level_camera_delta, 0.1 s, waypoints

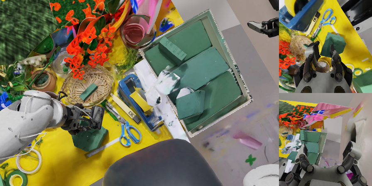R 355 898 416, -48 55 68, 81 -3 59, 121. L -171 1130 125, 47 88 -2, -16 6 -98, 31. Camera 1281, 0 98 19, 100 0 0

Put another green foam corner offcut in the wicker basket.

R500499500499500500500 L484509537500453479469
